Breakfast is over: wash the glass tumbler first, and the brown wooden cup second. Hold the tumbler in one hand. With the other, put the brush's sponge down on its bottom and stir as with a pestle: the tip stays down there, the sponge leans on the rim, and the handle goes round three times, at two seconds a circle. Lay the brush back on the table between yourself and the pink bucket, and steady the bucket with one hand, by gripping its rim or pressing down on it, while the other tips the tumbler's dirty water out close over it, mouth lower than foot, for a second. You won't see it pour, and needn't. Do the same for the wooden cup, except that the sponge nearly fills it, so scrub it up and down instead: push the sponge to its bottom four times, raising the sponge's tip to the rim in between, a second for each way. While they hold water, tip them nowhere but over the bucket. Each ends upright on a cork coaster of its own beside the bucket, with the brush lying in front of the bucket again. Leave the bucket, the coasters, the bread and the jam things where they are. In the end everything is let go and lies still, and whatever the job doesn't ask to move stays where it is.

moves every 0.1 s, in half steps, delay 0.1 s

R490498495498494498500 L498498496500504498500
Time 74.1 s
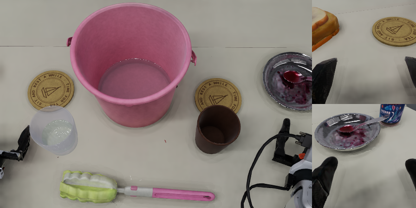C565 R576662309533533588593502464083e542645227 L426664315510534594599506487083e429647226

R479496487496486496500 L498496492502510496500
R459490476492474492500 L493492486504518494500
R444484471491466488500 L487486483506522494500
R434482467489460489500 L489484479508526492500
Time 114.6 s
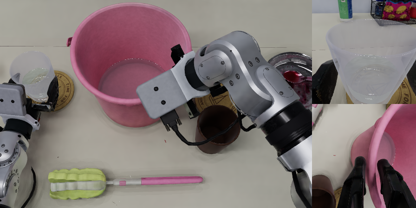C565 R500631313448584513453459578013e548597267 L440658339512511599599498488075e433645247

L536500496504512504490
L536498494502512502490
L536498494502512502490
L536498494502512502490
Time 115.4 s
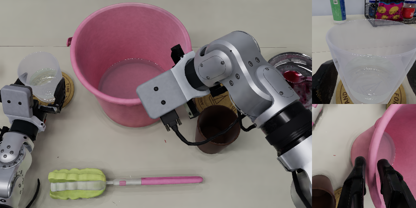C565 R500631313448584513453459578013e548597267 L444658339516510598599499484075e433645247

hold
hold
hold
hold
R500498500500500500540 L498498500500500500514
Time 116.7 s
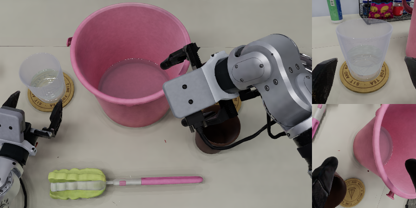C565 R508625310443580518463455582082e555595260 L444654325522512597597502478082e427645234

R529502481495518524500 L522456455485520511500
R527500479497518526500 L524460453483520513500
R527500479497520528500 L524460451481522513500
R529500481497518524500 L520464455483518513500
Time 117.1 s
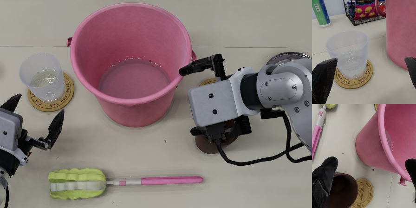C565 R514625307435572524480453586082e561596252 L449644317534520592593508464082e419640231

R527500481497518526500 L520464453481520513500
R531502480497520528500 L521462449481522515500
R529504483497518524500 L516468457485518513500
R527506485497520526500 L520476457483520515500
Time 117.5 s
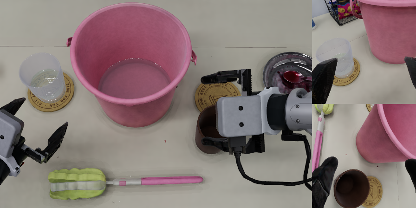C565 R520626304429563531498453588082e564595244 L455636309545530584586513450082e412633233

R529512481496524530500 L524478455479524519500
R537522478494528536500 L532482450477528523500
R535526478494528538500 L533496448475530523500
R533532480494528538500 L536512452475530523500
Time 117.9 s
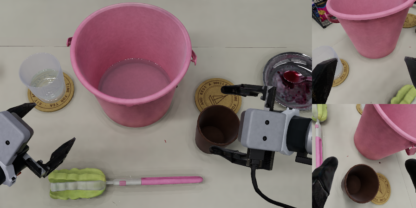C565 R525629300423550540518457589082e566595238 L461630301554542572573518434082e409626240

R537538482494530536500 L536522458477530523500
R533546484494530536500 L538540462475530523500
R533552486492530536500 L538550468477528525500e508468548
R529558487490530537500 L539562474477528527500
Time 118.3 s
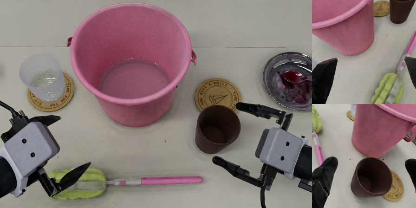C565 R530636298421534551541467585082e567599235 L470631293562556556554521419082e408618249

R531562484490530537500 L537570478479528527500
R531566484490530535500 L539576482479528527500
R533568482490530535500 L537576486481528529500
R533564484490528531500 L535574488483526529500e543496552
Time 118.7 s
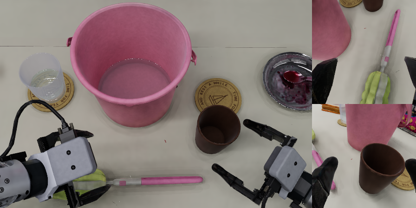C565 R533646296424519562560483578082e566609234 L480641288563569537532521407082e414617259

R529558483491522526500 L528568491485522529500e538488544
R525544485493518518500 L520554493487516523500
R521534485493512510500 L520544495489512517500
R517524487494508504500 L514536499493508512500
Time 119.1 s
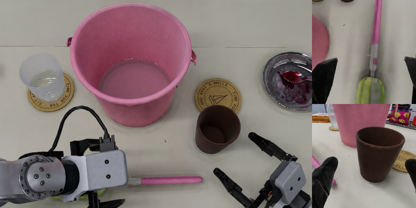C565 R536653295430509571571496570082e564619233 L486650285557579522513518402082e421616267

R513522487494506504500 L512528503495506512500
R511520485492506504500 L508524506497504510500e517488515
R509518486492504502500 L506518508496504508500e513484515
R507518486494502500500 L502514508496500504500
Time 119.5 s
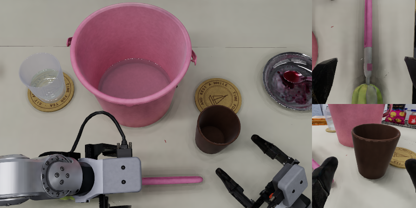C565 R537655295432506573573499568082e563621233 L489655283553583516505516401082e425616270

R507516486494502500500 L506512506496500504500
R507514486494502500500 L508510508498502504500
R507512486494502498500 L510512507498502506500
R507514488494502498500 L505510512498500506500
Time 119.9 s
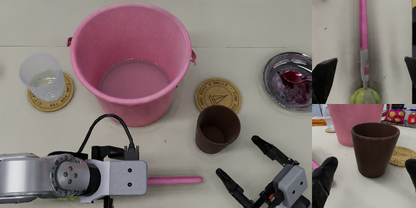C565 R537656295433506574574500567082e563621233 L490657282552585512501514401082e426615271

R505510490 L503506512
R502508494 L497502514
R502506496 L499500512
R502502498 L501498512
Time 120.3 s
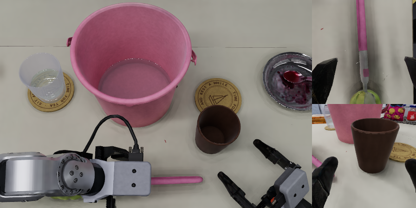C565 R538657294433508574574501567082e563621232 L491658282550586511498513401082e428615272

L501498512
L499498510
L498496508
L500496506
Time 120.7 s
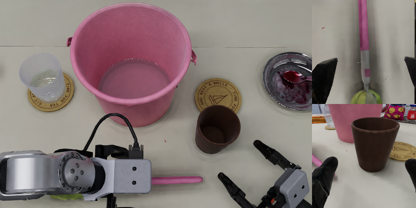C565 R538657293433508574574501567082e563621232 L491658283550586511500513401082e428615272

L500498504
hold
hold
hold
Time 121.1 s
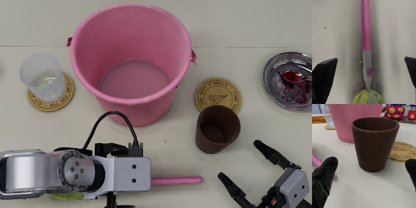C565 R538657293433508574574501567082e563621232 L491658283550586512501513401082e428615272

R493508516 L506510502500498500460
R484514533 L512522505500496500460
R470514548 L518534507500494500465
R466512546 L516538507500496500484
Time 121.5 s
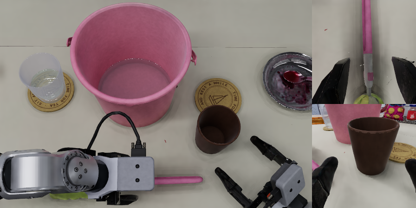C565 R537658297434507574575502566082e562623234 L492659284550586512502513401046e429616273

R466512540 L516534507500496500494
R470510532 L512528505
R479506521 L508520502
R481502517 L506518502
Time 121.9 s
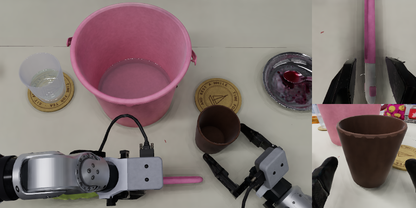C565 R532660303434508575575502566082e560626238 L495664285550586514504513401036e432619273

R481500517 L506518500
R479500519 L506518498
R481500517 L506516496
R481498515 L506514496
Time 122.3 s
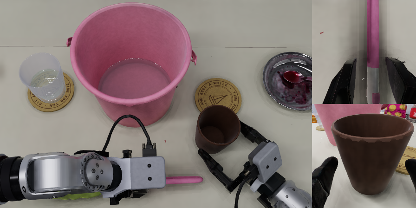C565 R530661306434509575575502566082e559627240 L496666286549586515505514401036e433620273

R481498515 L508514496
R481498515 L506514496
R485496511 L504510494
R490496506 L502508494
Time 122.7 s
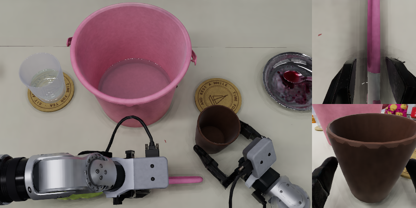C565 R528661308434509575575502566082e558627241 L497668287549586515505514401036e434621273

R490494504 L502506494
R490494504 L500504494
R490494504 L500504494
R492494504 L500504492
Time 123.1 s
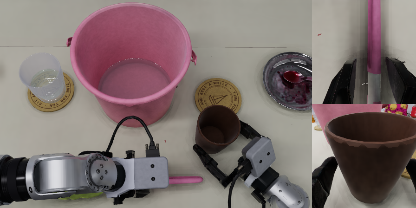C565 R528661308434510575575502566082e558627242 L497668287549586515505514401036e434621273

R492496502 L500504494
R496496502
R498496502
hold
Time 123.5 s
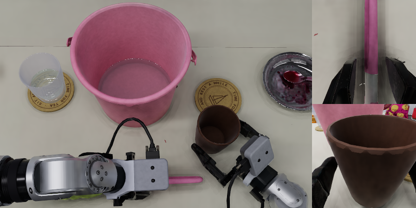C565 R527661308433509574574501567082e557627242 L497669286549586514504513401036e434622272

hold
hold
R500500500500500500460 L500500500500500500464
R500500500500500500460 L500500500500500500464
R500500500500500500460 L500500500500500500478
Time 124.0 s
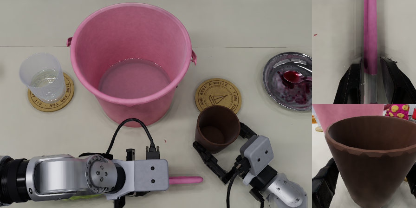C565 R527661309433509574574501567073e557627242 L497669286550586514504513401015e434622272

R500500500500500500460 L500500500500500500492
R500500500500500500460 L500500500500500500495
L500500500500500500495
L500500500500500500495
R500494500 L500478500
R500490500 L500456500
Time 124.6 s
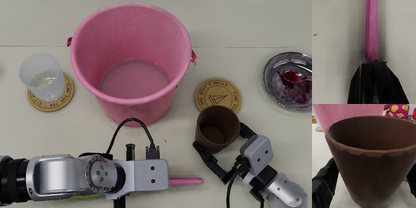C565 R527661309433509574574501567073e558627242 L497669286550586514504513401005e434621273

R498486500 L496428502502498494495
R498486500 L494416506503494490495
R496484500 L492410504503494488495
R498490500 L498436502504496492496
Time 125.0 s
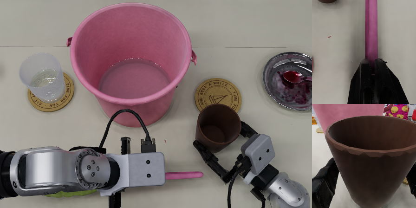C565 R527659309433509574574501567073e559625242 L497658286552584515506514401005e433618273

R494490498500498500490 L492436502505496488496
R492488496 L490430504505494484496e468460498
R490484495 L488412505507492480496e458448494
R492488496502498500490 L496434500505494482496
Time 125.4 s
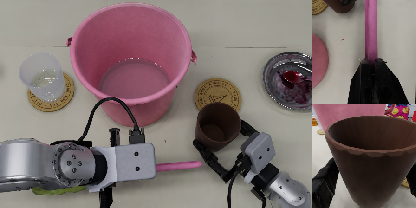C565 R527657308433509574574501567073e560624241 L494647287557580520510517402005e429614273

R488490495502496500490 L500434494503496480496
R484492493 L494426502505494480496
R478490491500494500490 L488410505507490478496
R484492493 L494430502505494482496
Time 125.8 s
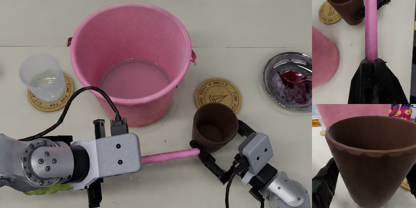C565 R525655307432509573573501568073e561622241 L492635287564573524516519403005e424607272

R482494493 L494430502505494482496e473464481
R477496489500496500490 L492424504505492480496e471460477
R473496487500494500490 L488410505507490476496
R480498491 L498434498503496480496
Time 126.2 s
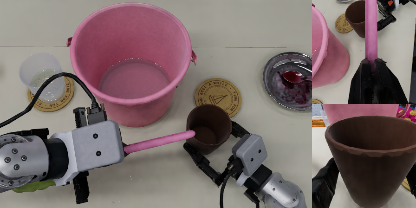C565 R521654306430510571571501570073e561621241 L490623288569565531522521405004e419601268

R478498491502494502490 L496432500503496480496
R475498487502494502490 L494422502505494478496
R467496486502492502490 L486408509507488474496
R473496487 L492428506505492478496
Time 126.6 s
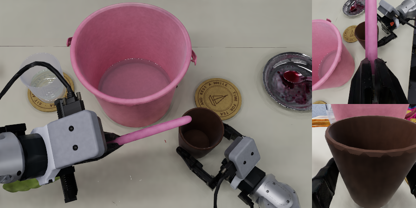C565 R518654304428509569569501572073e561621241 L489611287575556535527522406004e415596264

R469496486500494500490 L494428506505492474496
R463496482500492500490 L496422504506492468496
R461496480500492500490 L492424508508488468496
R457498478500490500490 L500434504508490464496
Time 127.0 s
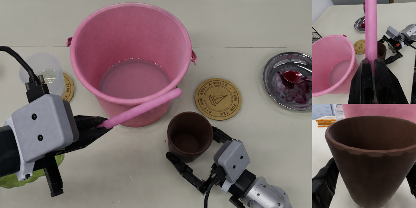C565 R513654302426509566566501575073e561621241 L487599288580543542535523409004e411591257

R449496475500488502490 L500438506510494457496
R461496482500492502490 L500456506506494468496
R475498489 L502472506503498482496e495490480
R490498497 L502484506502498492496e500490492
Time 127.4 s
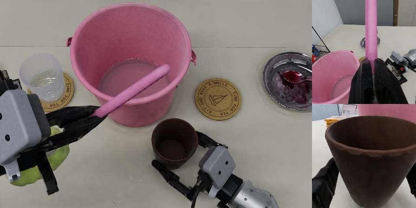C565 R506654299423510563563501578073e561621241 L487591288585525546541521412004e407588248

R494498496 L495496510496496496496
R494498496 L495506510494496496497
R496498498 L495498510
R496498498 L496492508
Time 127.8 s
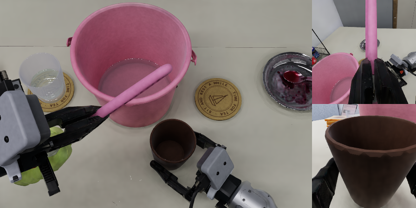C565 R506654298423510562563501578073e561621241 L487590288586524546542521411004e407587247

L496494508
L498496504
hold
hold
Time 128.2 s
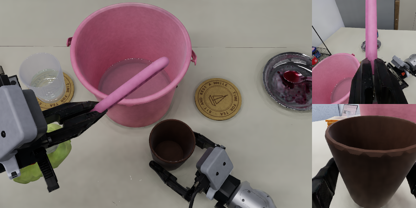C565 R505653298422509562563501578073e561621242 L487590289585523547543520412004e407587247

hold
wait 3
R486498493500496500490
R469498486500492500490
R445498473500488498490 L502500500502500496497
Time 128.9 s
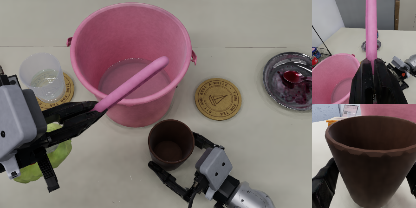C565 R504653298422509561562501579073e561621242 L487589289585523547543520412003e407587247

R432500467500484498490 L504500500503498490497
R440502469500486498490 L504502500503498490497
R451502474500488498490 L506500500509496482497
R457502478500490498490 L510496499513494471497
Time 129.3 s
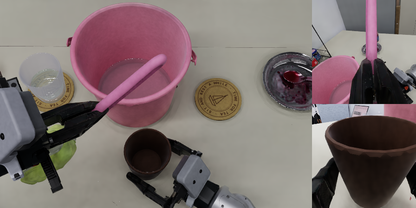C565 R494653293417509555555501583073e560623243 L487589290586517548546518413003e406588246

R469500484500492498490 L512496497516492463497
R486502491 L516490493520494459497
R498502496 L516488491520494459497
L516486491522494457497
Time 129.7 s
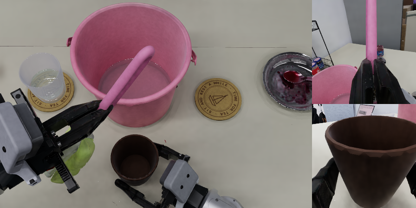C565 R490652291415509552552500585073e559624244 L488590291584496554554513417003e406592247

L514486491522494459497
L513488489522494459497
L511488489522492459497
L510490492522490459498
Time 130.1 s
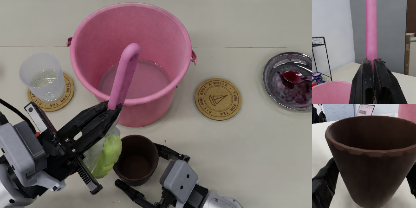C565 R490653291415509552552500585073e559624244 L491589291577470557561506421003e409604256

L508500492522490463498
L505508490520492467498
L503508490515496479498
L503506488511498489498
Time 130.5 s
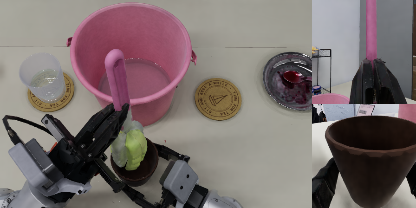C565 R490653290415509552552500585073e559623244 L492590291564450558567498425003e416619261

L501506488508500496498
L501508488
L501508488
L503508486502504498498
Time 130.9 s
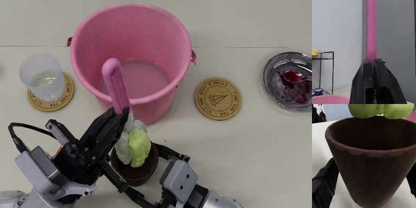C565 R490653290415509552552500585073e559623244 L492593292561446558569499427003e418623260

L503506486502506498498
L503500486502506498498
L503494486504506498498
L503492486504504498498
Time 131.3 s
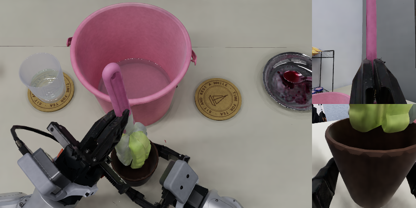C565 R490653290415509552552500585073e559623244 L492594292561446558568499427002e418624259

L503494486
L503494488
L503494490
L502496492
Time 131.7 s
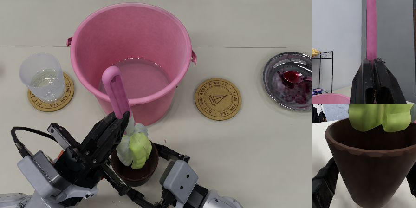C565 R490653290415509552552500585073e559623244 L492594291561445557568499427002e418624259

L502496494
hold
hold
hold
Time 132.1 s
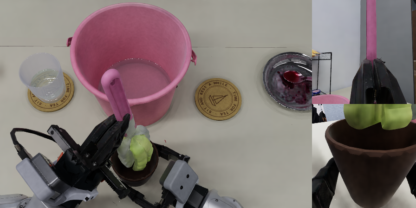C565 R490653290415509552552500585073e559623244 L492594290561445556567499426002e418625259

hold
L500512502
L500526502498500502498
L500554502
L500572500
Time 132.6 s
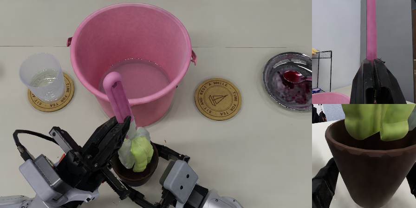C565 R490653290415509552552500585073e559623244 L492596290562446557567499426002e418626258

L500568500
L500568498
L500574498
L500560498
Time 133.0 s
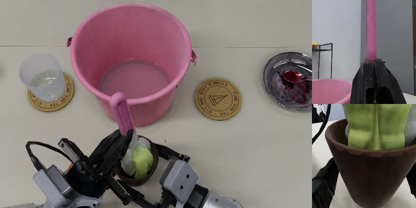C565 R490653291415510552552500585073e559623244 L492608290561446558568498426002e420632254

L500544498
R496496498 L502534498
R496496500 L500510498
R498496500 L502488498
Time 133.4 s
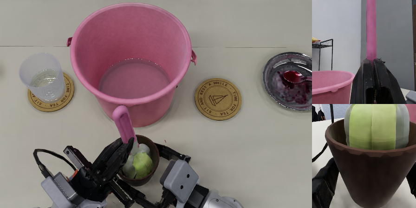C565 R490653291415510552553500585073e559623244 L492615290561445557568499426002e421635252

L502454498
L500428500
R502504500 L498404500e483468519
R502504502 L496400502e487466523
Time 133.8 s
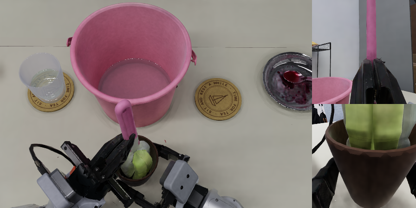C565 R489652290415509551552500586073e559623244 L493607290563445556567501425002e420632254

L498414502
L498428502
L498458504
L496478504
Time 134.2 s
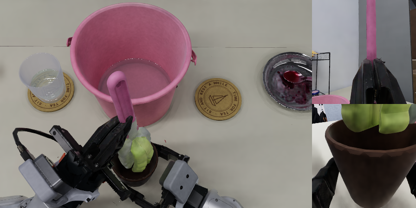C565 R489653290415509551552500586073e559624244 L493593289563445555566500425002e418626258

L496506504
L496524504
L496552504
L500572500
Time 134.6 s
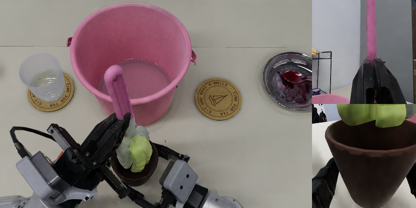C565 R489653291415509552552500586073e559624244 L492594290562446557567499426002e418627258

L500554500
L500556498
L500564498
L500564498
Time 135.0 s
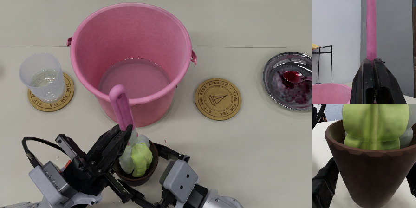C565 R489653291415509552552500586073e559624244 L492605290562446557568499426002e419632254

L500556496
L500554496
L500542498
R498496498 L502530498
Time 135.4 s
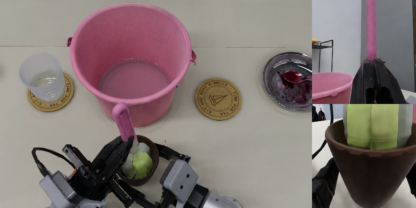C565 R490653291415511552553500585073e559624244 L492614290561445557568499427002e421636250

R496494498 L502500496
R496496498 L500480496
R498496498 L500450498
L498426500
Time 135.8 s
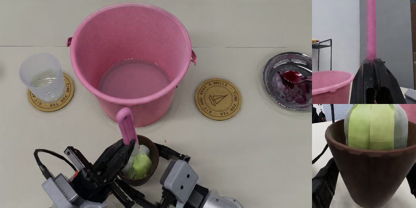C565 R490653291415509552552500585073e559624244 L493614290563446556567501426002e421636250

L498406500e485472521
L498404502e489470525
L498414502
L498428502
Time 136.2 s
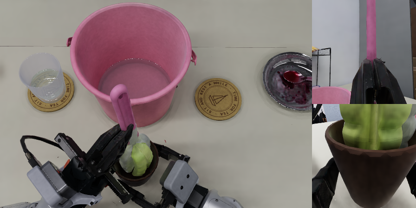C565 R489653290415509552552500585073e559624244 L493599290562445555567500425002e419631254

L498460504
L496478504
L496508506
L496524504
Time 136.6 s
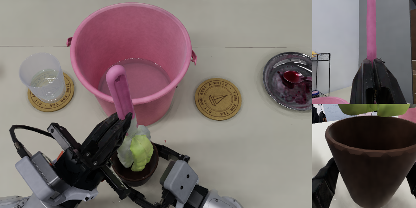C565 R490653290415509552552500585073e559624244 L493592289563446556566500425002e419628257

L498552504
L500572500
L500554498
L500556498
